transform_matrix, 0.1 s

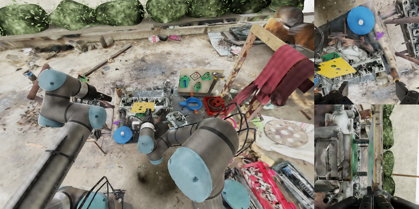R 494 43 207, 93 -9 -35, 35 -3 94, 4. L 480 285 376, 48 -23 -85, 42 91 0, 82. Camera -43 26 924, 63 -4 -77, -8 -100 -2
right matrix: 0.096 0.353 0.931 0.494 0.995 -0.026 -0.092 0.043 -0.008 0.935 -0.354 0.207; gripper: 0.004
left matrix: -0.770 0.421 0.478 0.480 0.356 0.907 -0.226 0.285 -0.529 -0.003 -0.849 0.376; gripper: 0.082

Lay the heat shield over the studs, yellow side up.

right matrix: 0.096 0.354 0.930 0.491 0.995 -0.025 -0.093 0.041 -0.009 0.935 -0.355 0.207; gripper: 0.000
left matrix: -0.771 0.421 0.478 0.480 0.356 0.907 -0.226 0.285 -0.529 -0.004 -0.849 0.377
